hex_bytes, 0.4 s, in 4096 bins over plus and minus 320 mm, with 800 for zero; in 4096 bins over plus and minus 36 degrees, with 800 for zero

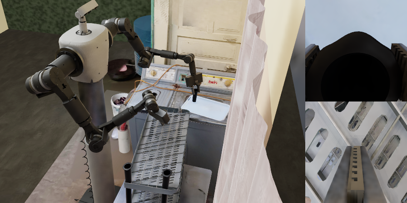R 61 1182 1501, 32 90 29, 70 -1 -71, 0. L 343 1348 2107, 18 95 -26, -83 0 -56, 48. Camera 1715, 0 56 83, 100 0 0

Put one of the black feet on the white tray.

800800800800800800FFF7FC804814800800800F00
